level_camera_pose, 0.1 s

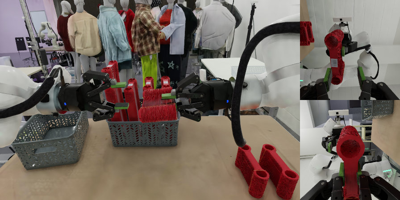R 33 210 433, -99 9 5, 9 100 0, 18. L -78 190 438, 100 -1 -4, -1 -100 0, 50. Camera 507, -2 42 91, 100 5 0
R508552358401509505509600500018 L481547360600499496499400500050

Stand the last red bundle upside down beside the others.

R515558358404529505529596499000 L469548360600500495500400500050
